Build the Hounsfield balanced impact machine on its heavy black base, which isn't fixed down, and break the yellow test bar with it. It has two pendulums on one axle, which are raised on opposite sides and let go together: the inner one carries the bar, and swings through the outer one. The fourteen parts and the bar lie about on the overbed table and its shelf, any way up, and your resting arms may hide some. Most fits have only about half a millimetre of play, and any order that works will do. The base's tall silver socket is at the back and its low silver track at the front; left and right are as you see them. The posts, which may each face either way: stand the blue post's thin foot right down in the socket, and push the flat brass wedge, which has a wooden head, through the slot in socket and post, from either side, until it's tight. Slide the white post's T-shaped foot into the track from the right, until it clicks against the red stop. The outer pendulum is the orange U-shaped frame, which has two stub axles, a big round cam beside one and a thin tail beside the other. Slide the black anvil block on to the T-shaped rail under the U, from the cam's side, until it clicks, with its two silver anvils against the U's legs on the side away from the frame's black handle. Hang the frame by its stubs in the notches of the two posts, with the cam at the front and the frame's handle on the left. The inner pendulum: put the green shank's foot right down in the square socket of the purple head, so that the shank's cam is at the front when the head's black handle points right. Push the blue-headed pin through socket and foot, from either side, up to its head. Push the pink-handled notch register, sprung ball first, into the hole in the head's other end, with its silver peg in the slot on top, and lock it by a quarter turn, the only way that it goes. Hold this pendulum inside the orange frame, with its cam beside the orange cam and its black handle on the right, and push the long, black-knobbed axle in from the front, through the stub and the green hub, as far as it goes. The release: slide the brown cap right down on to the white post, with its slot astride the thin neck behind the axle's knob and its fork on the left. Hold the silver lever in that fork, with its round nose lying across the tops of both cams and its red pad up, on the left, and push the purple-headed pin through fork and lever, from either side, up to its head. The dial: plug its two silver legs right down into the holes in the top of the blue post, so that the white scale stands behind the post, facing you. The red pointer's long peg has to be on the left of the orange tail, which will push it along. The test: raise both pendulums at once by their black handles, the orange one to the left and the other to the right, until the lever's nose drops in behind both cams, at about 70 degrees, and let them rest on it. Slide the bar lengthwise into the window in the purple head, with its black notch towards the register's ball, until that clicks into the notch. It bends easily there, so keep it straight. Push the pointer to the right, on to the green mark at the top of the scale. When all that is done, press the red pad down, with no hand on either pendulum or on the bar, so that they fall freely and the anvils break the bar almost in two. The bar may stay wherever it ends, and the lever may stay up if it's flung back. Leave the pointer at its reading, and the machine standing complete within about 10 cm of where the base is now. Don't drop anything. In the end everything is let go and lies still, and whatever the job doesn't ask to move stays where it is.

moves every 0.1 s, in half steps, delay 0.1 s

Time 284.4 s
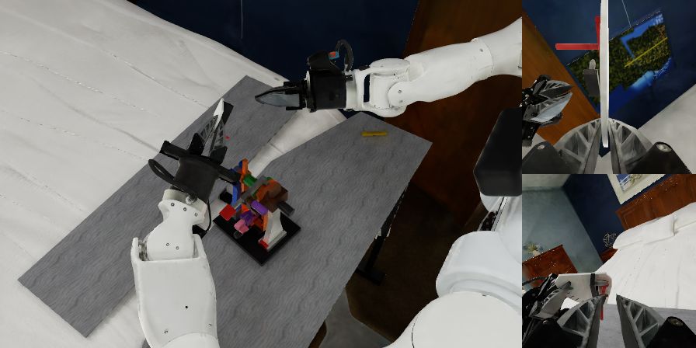C551 R504649419400505494497542591019e643630434 L484647399528477593411458517004e493642268

R522488538 L507506507453514505496e494466499
R508494519 L507508509449514507496e493464511
L505504511449514509496
L509504513449516509496
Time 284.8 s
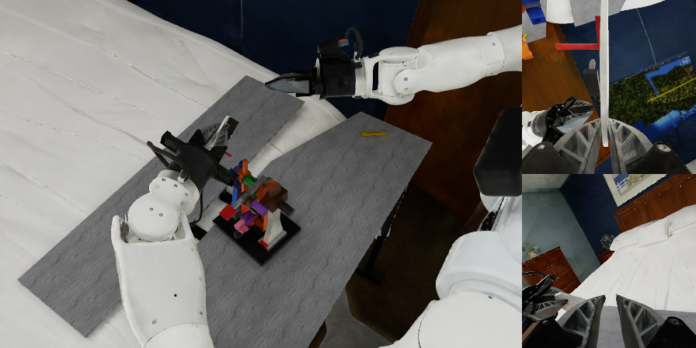C551 R507648423400505496498542591019e648629432 L486651400538514591415466541004e491634271

L509508513447516507496
L507510513447514509496
L507510513447514509496
L507510513447516509496
